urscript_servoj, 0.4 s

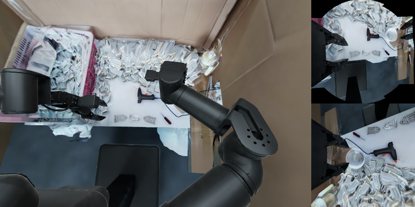R joints -75 -57 91 -107 6 63 76, 452 -326 115, -3 -15 -99, 99 -17 -1, 61. L joints -79 45 -89 -130 61 68 -14, 320 39 132, 1 -37 -93, -100 -2 -1, 57. Camera 200 -234 802, 26 1 -97, 6 -100 0
servoj([-1.3031, -0.9893, 1.5934, -1.8697, 0.1081, 1.0979, 1.3274]) # right
rq_move(111) # right
servoj([-1.3729, 0.7900, -1.5543, -2.2707, 1.0691, 1.1939, -0.2369]) # left
rq_move(122) # left

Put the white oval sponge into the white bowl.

servoj([-1.3600, -1.0715, 1.6054, -1.9526, 0.1210, 1.0966, 1.3847]) # right
rq_move(78) # right
rq_move(119) # left
